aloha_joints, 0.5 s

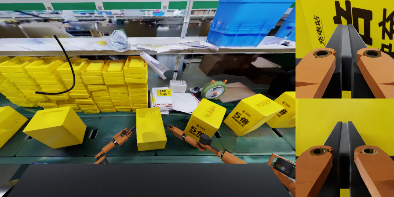R joints 125 -59 -155 -74 -21 -3 145, 522 -143 124, 70 65 -30, -7 -36 -93, 0. L joints -79 -84 121 -71 27 -25 -22, 500 122 123, 73 -67 -14, -68 -73 -1, 0. Torso joints 86. Base. Camera 54 0 921, 71 1 -70, 0 -100 -1
[-1.378, -1.468, 2.112, -1.247, 0.475, -0.435, -0.389, 0.00, 2.182, -1.029, -2.698, -1.292, -0.358, -0.057, 2.527, 0.00, 0.086, 0.000, 0.000, 0.000]

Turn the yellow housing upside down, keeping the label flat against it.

[-1.374, -1.438, 2.106, -1.251, 0.468, -0.457, -0.402, 0.00, 2.243, -1.015, -2.787, -1.389, -0.315, 0.063, 2.549, 0.00, 0.086, 0.000, 0.000, -0.002]
